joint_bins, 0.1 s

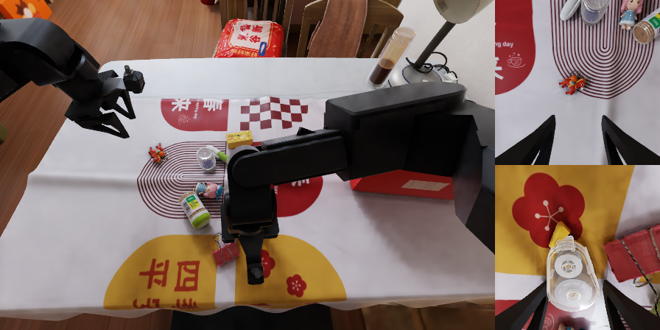R joints -59 5 100 -102 -17 83 50, 330 19 15, 1 0 -100, -11 99 0, 56. L joints 53 -54 -56 86 72 -63 -79, 517 277 139, -1 -25 -97, -100 0 1, 49. Torso joints 80. Base. Camera 217 23 500, 49 0 -87, 1 -100 1

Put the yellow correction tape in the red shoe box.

128 128 128 128 128 128 127 113 128 128 128 128 128 128 128 126 128 128 128 128
